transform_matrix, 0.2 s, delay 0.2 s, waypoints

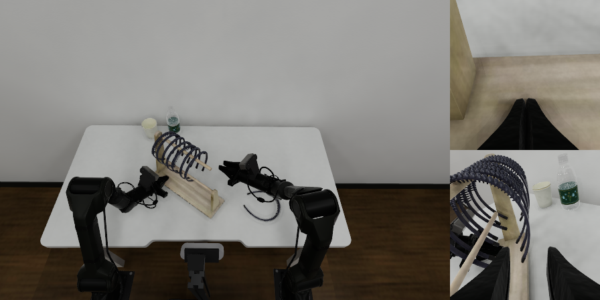R 384 -69 170, 52 83 -19, 76 -56 -33, 28. L 413 184 21, 71 -54 -45, -61 -79 0, 0. Camera -104 -50 982, 57 -2 -82, -1 -100 2
right matrix: 0.381 0.762 0.524 0.384 -0.028 -0.557 0.830 -0.069 0.924 -0.331 -0.191 0.170; gripper: 0.028
left matrix: 0.357 -0.608 0.709 0.413 -0.278 -0.794 -0.540 0.184 0.892 -0.004 -0.453 0.021; gripper: 0.000

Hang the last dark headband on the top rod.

right matrix: 0.623 0.447 0.642 0.372 -0.225 -0.684 0.694 -0.106 0.749 -0.577 -0.326 0.164
left matrix: 0.390 -0.604 0.695 0.407 -0.292 -0.797 -0.528 0.188 0.873 0.003 -0.487 0.011
